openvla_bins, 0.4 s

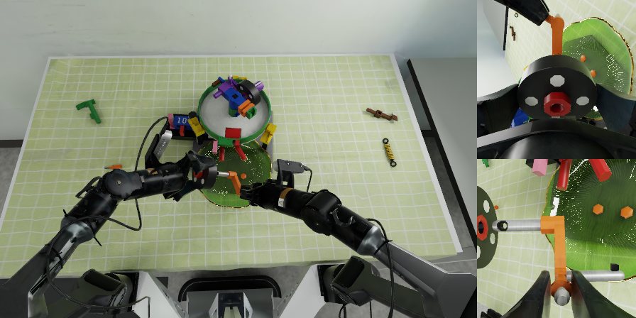R 23 78 710, -61 -8 79, 78 12 61, 15. L -90 35 701, 68 -9 73, -52 65 56, 84. Camera 868, 3 -41 -91

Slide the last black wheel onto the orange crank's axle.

128 128 128 128 128 128 0 133 128 132 128 125 129 107
